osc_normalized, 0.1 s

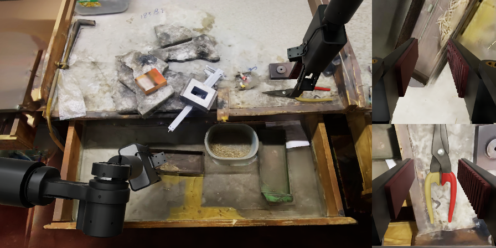R 656 -269 63, 6 0 -100, 100 -4 6, 47. L 466 107 -78, 34 0 -94, -86 -41 -31, 33. Camera 232 -34 656, 45 7 -89, 6 -100 -4

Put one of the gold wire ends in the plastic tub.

[0.000, 0.000, 0.000, 0.000, 0.000, 0.000, -0.13, -0.036, -0.030, -0.013, -0.057, 0.036, 0.178, 0.21]
